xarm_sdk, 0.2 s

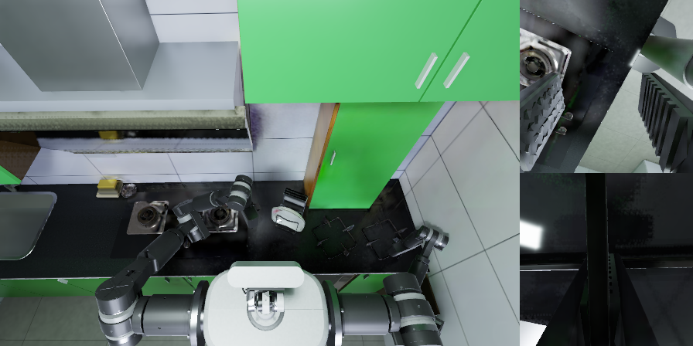R 338 -675 34, 0 -1 -100, 34 -94 1, 5. L 368 67 402, 0 1 -100, -91 -42 -1, 45. Camera -94 2 1419, 56 1 -83, 0 -100 -2
right.set_servo_cartesian([338.1, -674.5, 33.9, 179.4, 0.2, 19.9])
right.set_gripper_position(55)
left.set_servo_cartesian([367.8, 67.4, 402.2, -179.7, 0.3, -65.3])
left.set_gripper_position(479)

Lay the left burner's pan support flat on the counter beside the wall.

right.set_servo_cartesian([337.3, -673.7, 30.9, 179.6, 0.1, 20.0])
right.set_gripper_position(0)
left.set_servo_cartesian([368.0, 67.3, 402.0, -179.7, 0.4, -65.3])
left.set_gripper_position(475)
